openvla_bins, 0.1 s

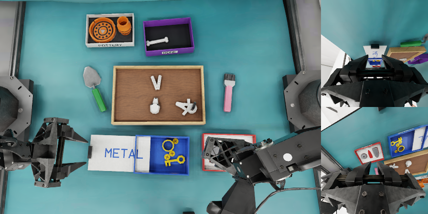R 161 120 522, 2 22 98, -94 -33 10, 19. L -204 115 575, 50 20 84, 4 -98 20, 47. Camera 673, 0 -20 -98

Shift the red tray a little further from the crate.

129 129 128 128 132 142 70 128 128 128 128 128 128 190
